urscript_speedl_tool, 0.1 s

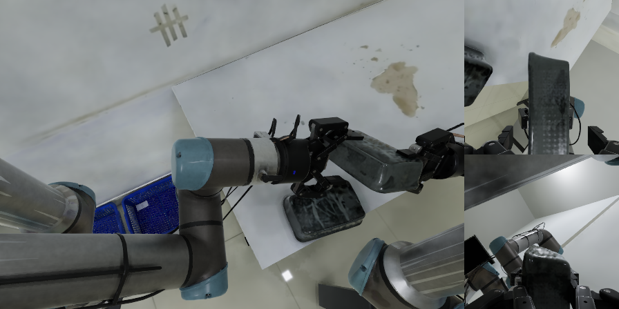R 297 454 176, -90 -38 -22, 17 -76 63, 44. L 206 446 187, 93 34 16, 17 -75 64, 87. Camera 657, -3 91 41, 100 3 0

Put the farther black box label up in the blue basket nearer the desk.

speedl(in_tool([0.000, 0.000, 0.000, 0.00, 0.00, 0.00]), a=5) # right
rq_move(243) # right
speedl(in_tool([0.000, -0.001, 0.021, 0.00, 0.00, 0.00]), a=5) # left
rq_move(1) # left
